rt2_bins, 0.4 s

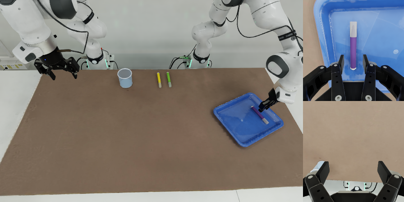R 535 -370 331, -7 2 -100, 4 -100 -2, 88. L 544 637 66, 0 0 -100, 38 -92 1, 42. Camera 1051 -32 875, -58 3 -81, 4 100 2

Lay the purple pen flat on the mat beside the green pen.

0 128 128 128 128 128 128 0 128 128 125 128 128 128 134
